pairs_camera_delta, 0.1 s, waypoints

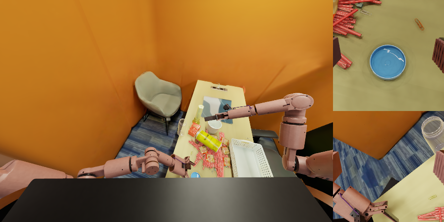R 223 43 579, -75 23 62, 64 -1 77, 81. L 168 369 635, 74 53 42, -13 72 -69, 81. Base. Camera 821, 0 -69 -73

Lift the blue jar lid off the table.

R: position x=+0 y=+5 z=+5 rotation rx=+0.1 ry=+0.1 rz=+0.0 | L: position x=+0 y=+5 z=+5 rotation rx=-0.1 ry=-0.1 rz=+0.3 | base forward=+0 left=+0 turn_left=+0.0
